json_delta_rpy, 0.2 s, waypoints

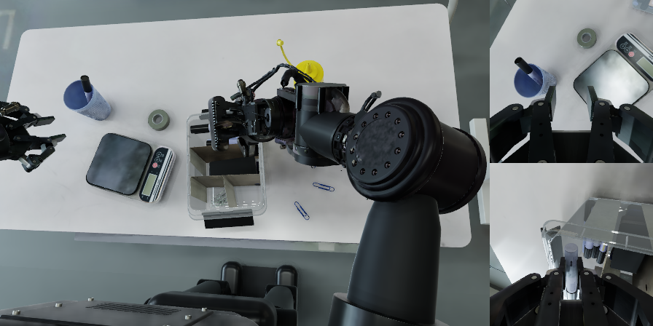R 425 -44 137, 27 44 -86, -93 -10 -34, 15. L 375 310 237, 47 -22 -86, -78 -55 -29, 38. Camera 161 -193 851, 24 17 -95, 7 -98 -16

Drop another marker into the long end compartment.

{"right": {"position": {"x": -0.7, "y": 0.0, "z": 0.0}, "rotation": {"roll": 0.0, "pitch": 0.0, "yaw": 0.4}, "grip": 0.32}, "left": {"position": {"x": 0.1, "y": -0.2, "z": 0.2}}}
